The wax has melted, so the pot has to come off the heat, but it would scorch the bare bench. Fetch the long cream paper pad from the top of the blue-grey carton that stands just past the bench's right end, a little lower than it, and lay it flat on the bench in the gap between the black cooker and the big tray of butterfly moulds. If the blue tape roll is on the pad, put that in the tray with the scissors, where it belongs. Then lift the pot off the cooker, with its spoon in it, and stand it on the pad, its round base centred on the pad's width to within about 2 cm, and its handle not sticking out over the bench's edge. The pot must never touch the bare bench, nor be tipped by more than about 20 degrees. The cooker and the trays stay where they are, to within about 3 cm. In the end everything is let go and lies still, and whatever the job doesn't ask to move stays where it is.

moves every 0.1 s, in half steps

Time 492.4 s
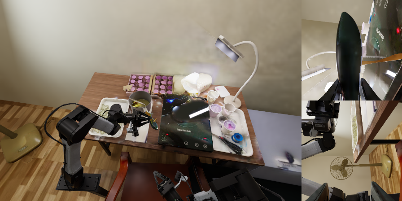C552 R508694292441509580509599496046 L503680356599497490502599487021

R508508498499494496500 L496510501506500501490
R508508498499494496500 L496508501
R508508498499494496500 L498508500
R508508498499494496500 L498508500
R508510498499494496500 L498508500
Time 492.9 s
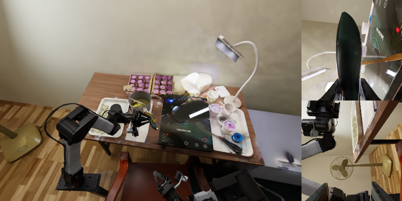C552 R508694292441509580509600495046 L503680356599497490502599488021

R508510498499494494500 L498508500
R510510498499494494500 L498508500
R508510498499494494500 L498508500
R508510498499494496500 L498506500
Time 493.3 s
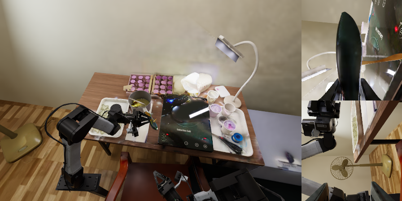C552 R508694292441509580509600495046 L503681356599497490502599490021

R508510498499494494500 L498504500
R508510498499494494500
R508510498499494494500
R508508498499494496500
